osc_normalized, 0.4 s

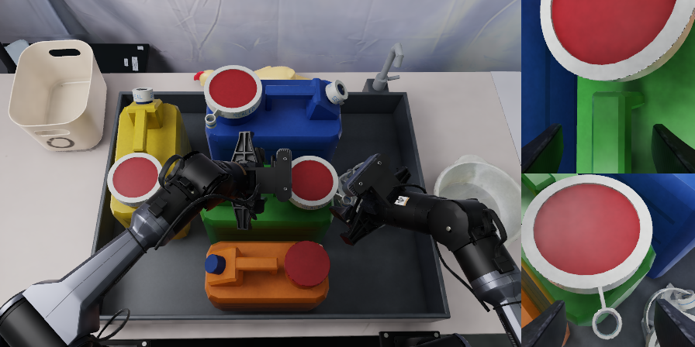R 264 -148 250, 45 45 -77, 72 -69 2, 60. L 305 7 243, 38 -36 -85, -91 3 -42, 61. Camera 2 23 920, 42 -2 -91, -2 -100 1

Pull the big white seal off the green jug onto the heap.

[-0.001, 0.001, 0.000, 0.000, 0.000, 0.000, -0.20, 0.000, 0.003, -0.001, 0.000, 0.000, 0.000, -0.24]
